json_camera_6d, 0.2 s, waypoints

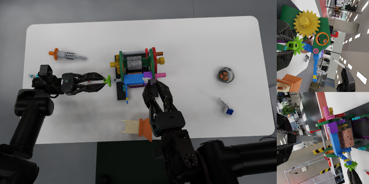R 46 -27 580, -24 -82 52, -95 9 -30, 20. L -147 -43 767, 100 -8 1, 8 91 -40, 19. Camera 867, -1 -17 -99
{"right": {"position": [0.046, -0.027, 0.580], "rotation": [-0.197, 0.569, 0.798, -0.950, 0.091, -0.300], "gripper": 0.020}, "left": {"position": [-0.147, -0.043, 0.767], "rotation": [-0.023, -0.404, -0.914, 0.077, 0.911, -0.405], "gripper": 0.019}}

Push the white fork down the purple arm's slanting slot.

{"right": {"position": [0.039, -0.023, 0.587], "rotation": [-0.053, 0.547, 0.835, -0.979, 0.138, -0.153], "gripper": 0.009}, "left": {"position": [-0.147, -0.043, 0.767], "rotation": [-0.024, -0.405, -0.914, 0.077, 0.911, -0.405], "gripper": 0.006}}
